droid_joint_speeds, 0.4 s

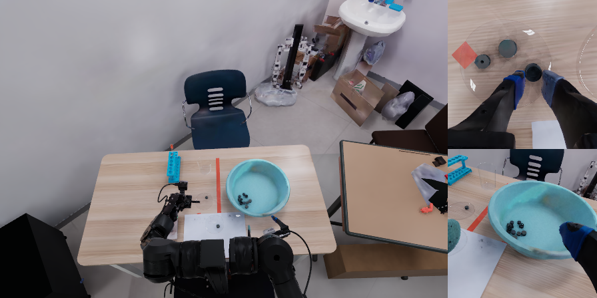R joints -64 20 11 118 5 9 28, 171 -172 225, 95 27 -18, 30 -95 12, 94. L joints -31 -22 44 50 -44 11 45, 357 167 18, 34 -4 -94, -10 -99 0, 15. Camera -147 -27 1238, 56 -1 -83, -5 -100 -2

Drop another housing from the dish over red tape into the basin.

[0.00, 0.00, 0.00, 0.00, 0.00, 0.00, 0.00, 0.00, 0.03, -0.06, 0.01, 0.33, 0.03, 0.11, 0.16, 1.00]
